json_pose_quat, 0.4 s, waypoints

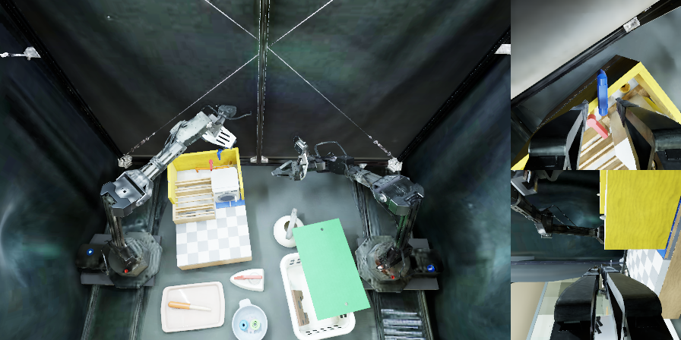R 279 -55 219, -17 99 1, 2 2 -100, 0. L 378 147 246, 23 -13 -96, -50 -87 0, 28. Camera -218 11 1244, 44 0 -90, 2 -100 0
{"right": {"position": [0.279, -0.055, 0.219], "rotation": [0.710, -0.700, -0.068, 0.050], "gripper": 0.000}, "left": {"position": [0.378, 0.147, 0.246], "rotation": [0.034, 0.957, -0.257, 0.129], "gripper": 0.028}}

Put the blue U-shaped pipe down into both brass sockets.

{"right": {"position": [0.278, -0.055, 0.219], "rotation": [0.709, -0.700, -0.068, 0.050]}, "left": {"position": [0.376, 0.145, 0.218], "rotation": [0.036, 0.956, -0.258, 0.134]}}
